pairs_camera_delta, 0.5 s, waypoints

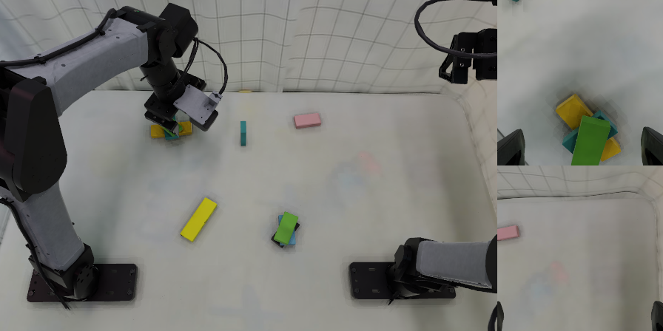R 353 -146 540, -1 -3 100, 100 3 1, 98. L -137 -105 749, 13 41 90, -50 81 -30, 76. Camera 738, 2 -43 -90

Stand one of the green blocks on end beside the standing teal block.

R: position x=+0 y=+0 z=+0 | L: position x=-28 y=-9 z=+2 rotation rx=+10.7 ry=-15.0 rz=+17.5 grip=+1
